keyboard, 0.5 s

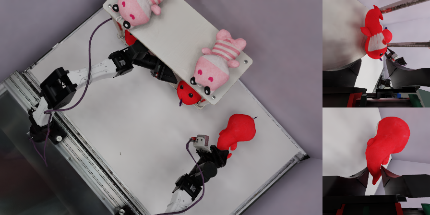R 253 1095 -116, 59 52 62, 64 -77 4, 37. L 41 1052 189, 92 31 -22, 22 -91 -34, 83. Camera 1191, 0 100 6, 100 0 0

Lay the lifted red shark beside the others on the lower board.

R> a54 r20 s10 q3 j14 x37 L> a54 r4 s28 i16 e8 l8
